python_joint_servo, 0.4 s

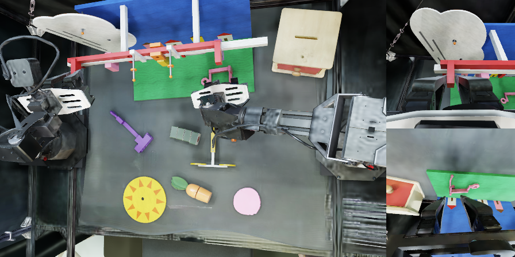R joints -10 11 22 -36 59 -87, 175 -118 77, 50 -5 -87, -9 99 -11, 37. L joints -2 -16 13 50 94 -92, 154 201 321, 77 4 -63, 5 -100 0, 12. Camera 1 -209 875, 5 23 -97, 1 -97 -23
right.servo_j([-0.176, 0.200, 0.387, -0.620, 1.030, -1.510])
right.gripper.move(0.037)
left.servo_j([-0.030, -0.276, 0.220, 0.876, 1.645, -1.605])
left.gripper.move(0.012)

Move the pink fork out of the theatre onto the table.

right.servo_j([-0.237, 0.279, 0.409, -0.667, 0.934, -1.480])
left.gripper.move(0.000)
